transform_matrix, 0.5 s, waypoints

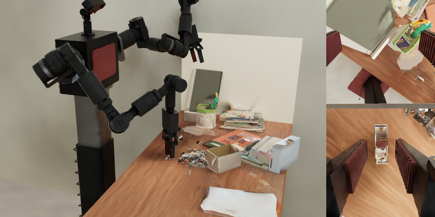R 399 -106 27, 0 -1 -100, 74 -68 0, 34. L 376 463 342, 29 2 -96, 63 -76 17, 86. Camera 938 -1676 860, -32 88 -34, 94 34 0
right matrix: 0.677 0.736 -0.001 0.399 0.736 -0.677 -0.006 -0.106 -0.005 0.004 -1.000 0.027; gripper: 0.034
left matrix: 0.719 0.633 0.288 0.376 0.655 -0.755 0.024 0.463 0.232 0.171 -0.957 0.342; gripper: 0.086

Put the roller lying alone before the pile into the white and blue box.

right matrix: 0.681 0.732 -0.002 0.398 0.732 -0.681 -0.007 -0.106 -0.007 0.003 -1.000 0.016; gripper: 0.026
